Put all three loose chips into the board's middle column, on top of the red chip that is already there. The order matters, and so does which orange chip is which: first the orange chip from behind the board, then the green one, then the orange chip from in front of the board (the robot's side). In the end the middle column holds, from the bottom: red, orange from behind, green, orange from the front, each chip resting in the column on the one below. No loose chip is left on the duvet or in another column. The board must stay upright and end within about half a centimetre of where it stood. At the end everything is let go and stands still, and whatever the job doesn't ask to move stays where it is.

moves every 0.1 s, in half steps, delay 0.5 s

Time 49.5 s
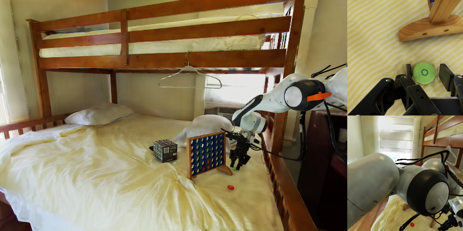C512 R593628479462588471462513591041e625510394

R502500499
hold
hold
hold
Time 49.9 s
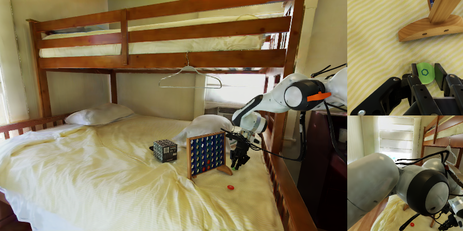C512 R593628479462588471461513591030e625509393

R506470500502498499490
R508440499502494499490
R517416494510480498490
R525398482518468495490
R528398466522458496490
R528404455525452497490
R526414450526450496490
R522420447528450496490
R517424444529450498490
R510424443531450497490
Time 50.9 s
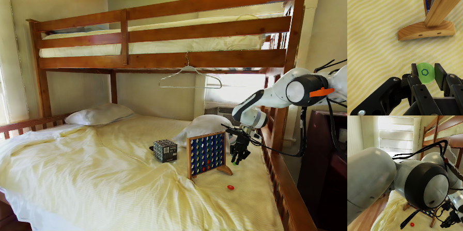C512 R594619481465590474455508589030e625504391

R501424442531450497490
R495424442531450497490
R485426444531450497490
R477428447531450497490
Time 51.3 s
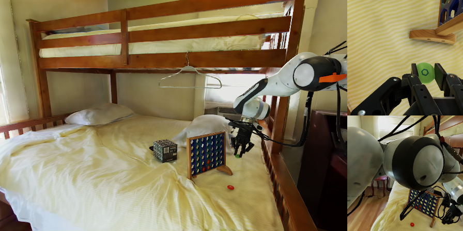C512 R596609478471593478438499578030e624493386

R470430449533450498490
R467434453533450498490
R464436456533450498490
R463440459533450496490
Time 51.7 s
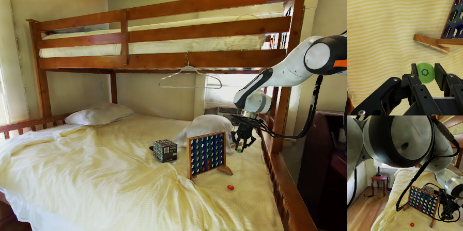C512 R595597474477596487420489559030e624480376

R458442463535450495490
R456444463535450495490
R453446467536450495490
R452448469536452495490
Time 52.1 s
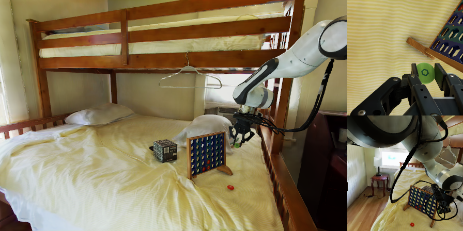C512 R589588470480598497409482538030e624471366

R451450472536452495490
R450452474536452495490
R448454477536452493490
R447456479536452493490
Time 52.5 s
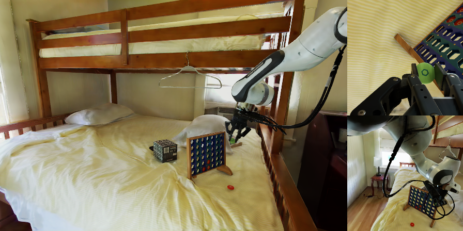C512 R581580467480598509403479513030e624466358

R445460480536452493490
R444462483538452492490
R441464486535454491490
R444468487533458492490
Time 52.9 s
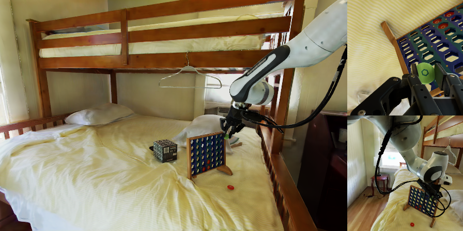C512 R572574465479595521403481489030e624462352

R453472490527464492490
R463482493519474493490
R471490498515480494490
R475494501511486496490
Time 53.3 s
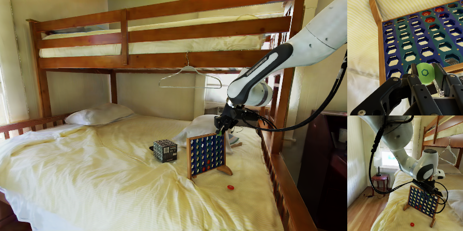C512 R562569464475591533407487466030e624461349

R478498504509488496490
R479502506507490497490
R479504508507492497490
R476502511507492497490
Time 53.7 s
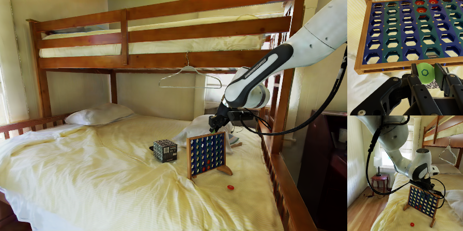C512 R553566463472588539413494452030e623461348

R475502512506492498490
R479500512506494498490
R484498515506496498490
R488498513504496499490
